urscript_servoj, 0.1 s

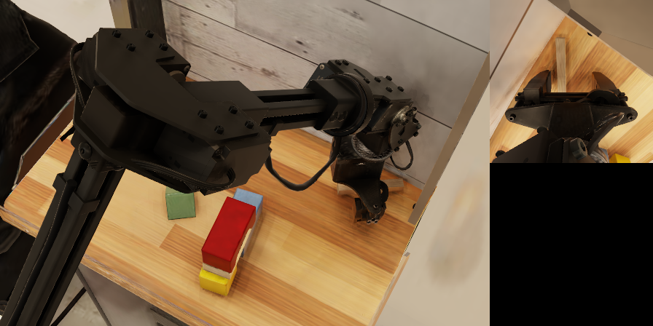R joints -19 38 2 2 48 -144, 366 -141 21, 3 -1 -100, -84 -53 -2, 48. Camera 17 -193 645, 44 24 -86, 48 -88 0
servoj([-0.3351, 0.6712, 0.0305, 0.0412, 0.8459, -2.5160])
rq_move(19)

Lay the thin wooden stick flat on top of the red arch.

servoj([-0.3324, 0.6867, 0.0245, 0.0379, 0.8516, -2.5183])
rq_move(226)
